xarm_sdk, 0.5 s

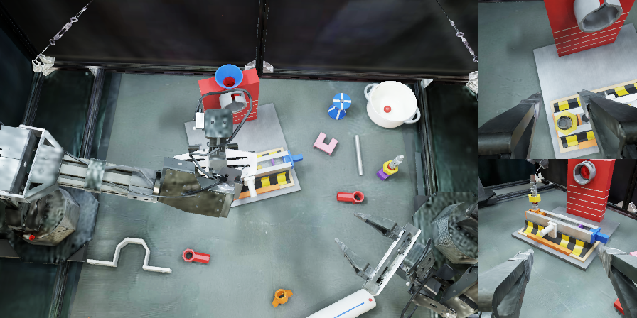R -22 -186 162, 60 80 -6, 80 -60 3, 60. L 128 97 192, 71 17 -69, 13 -99 -11, 34. Camera -180 24 943, 36 2 -93, 5 -100 0
right.set_servo_cartesian([-21.7, -185.7, 162.3, 152.8, -86.1, 80.3])
right.set_gripper_position(850)
left.set_servo_cartesian([128.3, 96.8, 192.0, -170.9, -46.0, 0.8])
left.set_gripper_position(484)

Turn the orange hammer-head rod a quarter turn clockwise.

right.set_servo_cartesian([-21.8, -185.6, 162.3, 154.3, -86.1, 78.9])
left.set_servo_cartesian([129.9, 92.2, 200.1, -174.0, -25.4, -5.1])
left.set_gripper_position(502)
